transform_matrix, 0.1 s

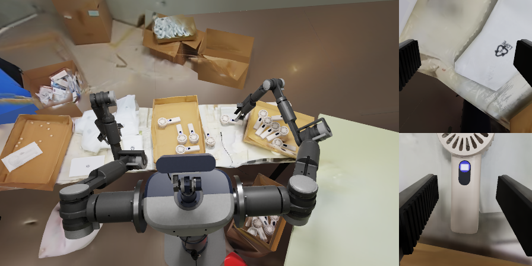R 614 -291 76, 5 35 -94, 99 -15 0, 49. L 448 421 142, -6 3 -100, 65 -76 -6, 74. Camera -193 -22 1318, 49 -3 -87, -4 -100 0
right matrix: 0.145 0.988 0.051 0.614 0.924 -0.153 0.351 -0.291 0.354 -0.004 -0.935 0.076; gripper: 0.049
left matrix: 0.760 0.647 -0.064 0.448 0.650 -0.760 0.026 0.421 -0.032 -0.061 -0.998 0.142; gripper: 0.074

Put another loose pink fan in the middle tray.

right matrix: 0.139 0.989 0.049 0.613 0.925 -0.147 0.350 -0.290 0.354 -0.003 -0.935 0.072; gripper: 0.051
left matrix: 0.759 0.648 -0.063 0.448 0.651 -0.759 0.025 0.421 -0.031 -0.060 -0.998 0.142
